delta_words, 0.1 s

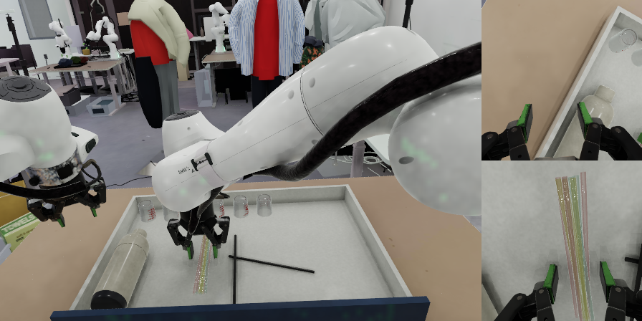R -123 527 579, 0 100 0, 100 0 -2, 50. L -383 398 570, -20 91 37, 88 0 48, 55. Camera 556, -3 45 89, 100 7 0

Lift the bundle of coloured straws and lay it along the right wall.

R left 1 down 6 away 1 tipaway 0 open 1 L right 0 open 1
